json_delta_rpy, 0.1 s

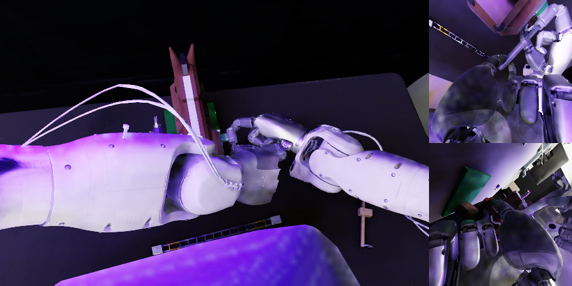R 485 -67 96, -4 82 -57, -100 -5 0, 13, tips -45 -81 192, -43 -105 197, -27 -77 97, -7 -80 92, 12 -87 82. L 387 -73 151, 43 2 -90, 8 -100 1, 10, tips -43 82 186, -42 106 191, -27 81 96, -7 82 90, 12 88 79. Camera 173 13 798, 42 -6 -91, -13 -99 0

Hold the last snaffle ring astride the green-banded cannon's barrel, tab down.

{"right": {"grip": 0.00}, "left": {"position": {"x": 1.0, "y": 0.2, "z": 0.1}, "grip": 0.01}}
